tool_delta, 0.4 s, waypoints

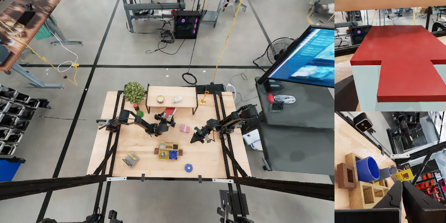R 172 909 178, -79 13 -60, -33 -92 24, 0. L 8 960 420, 41 14 90, 91 0 -42, 70. Camera 1037, 0 91 42, 100 0 0

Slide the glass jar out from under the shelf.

R500500500500500500500 L486515414449500508490
